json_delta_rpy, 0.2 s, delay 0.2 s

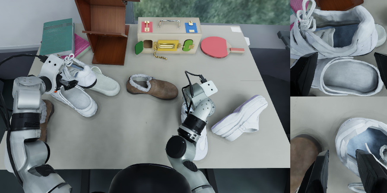R 400 -156 89, 36 -17 -92, -82 -53 -23, 34. L 415 313 186, 70 -17 -69, -39 -90 -18, 68. Camera 89 6 688, 47 3 -88, 7 -100 0

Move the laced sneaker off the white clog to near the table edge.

{"right": {"position": {"x": -4.7, "y": 0.9, "z": 14.4}, "rotation": {"roll": 0.3, "pitch": -0.1, "yaw": 0.1}, "grip": 0.43}, "left": {"position": {"x": 4.1, "y": -5.2, "z": 0.6}, "rotation": {"roll": 0.4, "pitch": -0.1, "yaw": -1.0}, "grip": 0.85}}
